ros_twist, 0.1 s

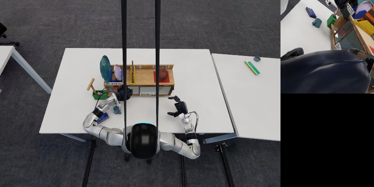R 246 -180 159, 18 94 -30, 81 3 58, 88, tips -24 29 118, -27 133 118, -53 46 56. L 352 124 175, 87 11 -48, 9 -99 -5, 14, tips 6 73 122, 12 104 121, 51 52 62. Camera -139 14 1049, 46 0 -89, 4 -100 2

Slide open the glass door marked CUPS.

right_twist: {linear: {x: 0.000, y: 0.000, z: 0.000}, angular: {x: 0.00, y: 0.00, z: 0.00}}
right_gripper: {position: 0.094}
right_thumb: {thumb_x: 0.000, thumb_y: 0.000, thumb_z: 0.000}
right_index: {index_x: 0.000, index_y: 0.000, index_z: 0.000}
right_middle: {middle_x: 0.000, middle_y: 0.000, middle_z: 0.000}
left_twist: {linear: {x: 0.012, y: -0.170, z: 0.002}, angular: {x: 0.00, y: 0.00, z: 0.00}}
left_gripper: {position: 0.010}
left_thumb: {thumb_x: 0.000, thumb_y: 0.000, thumb_z: 0.000}
left_index: {index_x: 0.000, index_y: 0.000, index_z: 0.000}
left_middle: {middle_x: 0.000, middle_y: 0.000, middle_z: 0.000}
